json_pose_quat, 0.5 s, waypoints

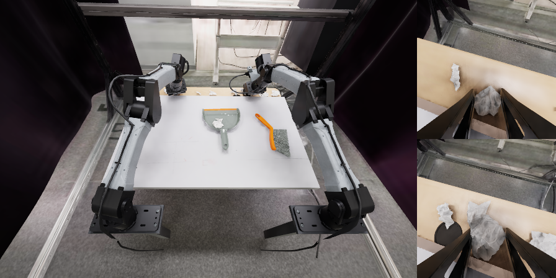R 636 -164 -7, 51 19 -84, 31 -95 -2, 56. L 641 243 -7, 53 20 -82, 31 -95 -3, 45. Camera -83 65 553, 58 -1 -81, 0 -100 1
{"right": {"position": [0.636, -0.164, -0.007], "rotation": [0.055, -0.948, -0.146, -0.276], "gripper": 0.056}, "left": {"position": [0.641, 0.243, -0.007], "rotation": [0.060, -0.943, -0.147, -0.292], "gripper": 0.045}}

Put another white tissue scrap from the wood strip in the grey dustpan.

{"right": {"position": [0.624, -0.160, 0.064], "rotation": [0.057, -0.937, -0.155, -0.307], "gripper": 0.051}, "left": {"position": [0.634, 0.240, 0.051], "rotation": [0.052, -0.938, -0.146, -0.312], "gripper": 0.038}}
